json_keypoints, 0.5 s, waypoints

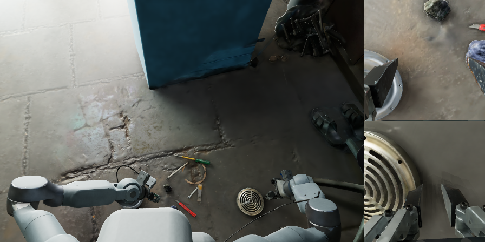R 302 -542 18, -2 23 -97, 10 -97 -23, 24. L 317 69 117, 14 -25 -96, -53 -84 14, 80. Camera 38 -50 1453, 46 -2 -89, -2 -100 2
{"right": {"points": [305.0, -569.4, 134.2, 300.0, -520.4, 22.6, 304.3, -562.6, 12.4]}, "left": {"points": [299.7, 98.7, 231.7, 290.4, 27.0, 123.7, 343.2, 110.9, 109.8]}}

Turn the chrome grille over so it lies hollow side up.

{"right": {"points": [299.5, -514.3, 132.9, 294.4, -464.6, 21.6, 298.7, -506.5, 11.2]}, "left": {"points": [274.7, -12.5, 191.0, 245.4, -104.4, 103.7, 337.0, -65.9, 90.1]}}
